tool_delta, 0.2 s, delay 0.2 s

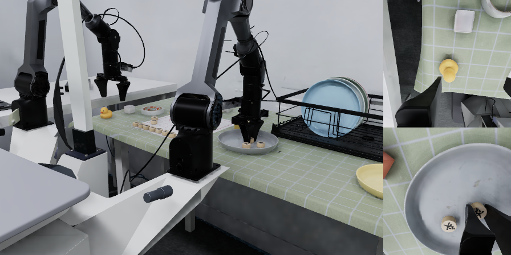R 181 354 1000, 0 100 0, 79 0 62, 24. L -302 282 1287, 0 100 0, 80 0 -59, 99. Camera 372, 0 30 95, 100 0 0

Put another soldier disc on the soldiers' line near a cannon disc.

R526496457499501503493 L500500500500500500501
